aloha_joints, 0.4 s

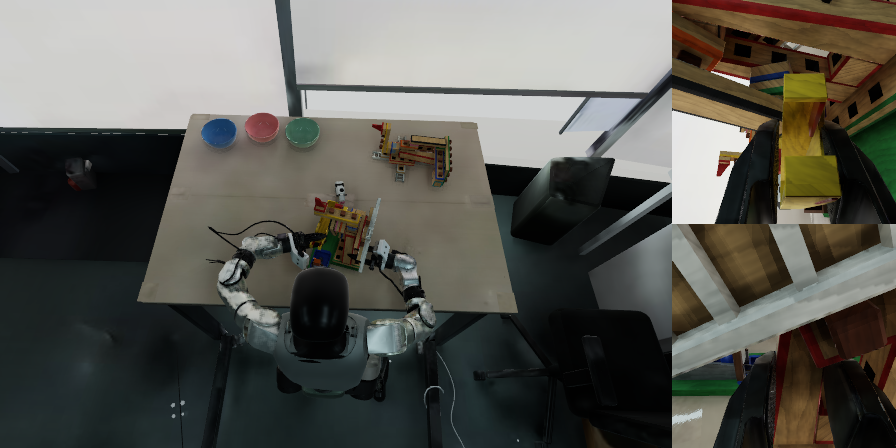R joints -28 -38 25 26 45 -17 68, 298 -69 93, 24 97 0, 97 -24 0, 26. L joints -60 50 -64 39 20 -59 11, 327 23 107, 28 -95 -13, -28 5 -96, 19. Camera -180 -18 1139, 48 0 -88, 4 -100 2
[-1.048, 0.864, -1.125, 0.673, 0.357, -1.028, 0.195, 0.24, -0.495, -0.658, 0.438, 0.451, 0.790, -0.299, 1.180, 0.31]

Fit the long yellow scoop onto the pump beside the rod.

[-1.041, 0.869, -1.125, 0.644, 0.352, -1.005, 0.188, 0.00, -0.495, -0.658, 0.438, 0.451, 0.790, -0.299, 1.180, 0.00]
